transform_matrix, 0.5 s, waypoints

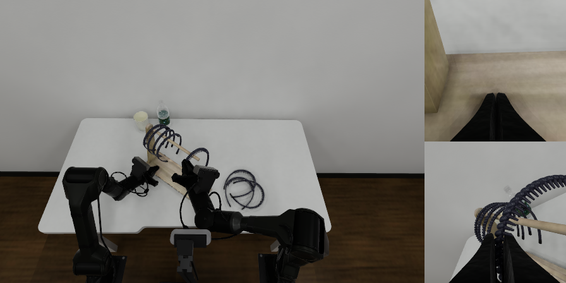R 284 22 291, 92 36 -16, 17 -74 -65, 7. L 413 184 21, 71 -54 -45, -61 -79 0, 0. Camera -104 -50 982, 57 -2 -82, -1 -100 2
right matrix: 0.356 0.171 0.919 0.284 -0.572 -0.737 0.359 0.022 0.738 -0.654 -0.165 0.291; gripper: 0.007
left matrix: 0.357 -0.608 0.709 0.413 -0.278 -0.794 -0.540 0.184 0.892 -0.004 -0.453 0.021; gripper: 0.000

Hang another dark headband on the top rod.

right matrix: 0.384 0.154 0.910 0.321 -0.591 -0.716 0.371 0.057 0.709 -0.681 -0.184 0.242; gripper: 0.000
left matrix: 0.396 -0.601 0.694 0.407 -0.285 -0.799 -0.529 0.188 0.873 0.012 -0.488 0.011
